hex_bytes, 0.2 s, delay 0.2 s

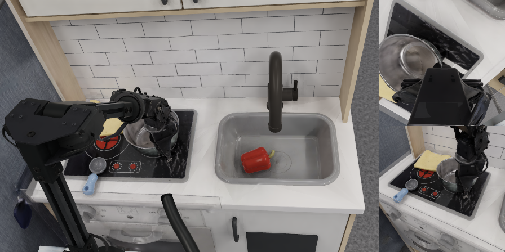R -158 684 520, -6 98 18, 40 19 -90, 5. Camera 794, -11 76 63, 99 15 0

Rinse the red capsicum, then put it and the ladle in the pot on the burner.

801801806800800800FFF
